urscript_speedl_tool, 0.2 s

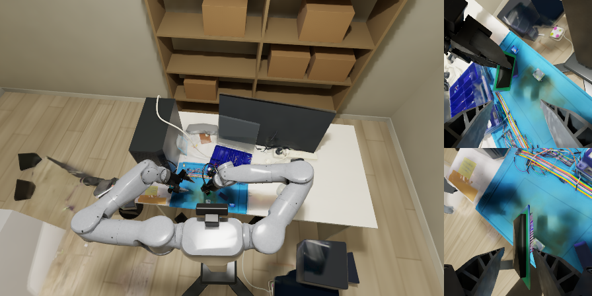R -90 1178 457, -44 90 3, 79 38 48, 31. L -180 1147 473, 68 73 2, -59 56 -58, 54. Camera 1329, -1 85 52, 100 1 0

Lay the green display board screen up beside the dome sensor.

speedl(in_tool([0.017, -0.012, -0.004, 0.14, -0.10, -0.24]), a=5) # right
rq_move(255) # right
speedl(in_tool([0.009, -0.012, 0.015, 0.00, 0.00, 0.00]), a=5) # left
rq_move(85) # left
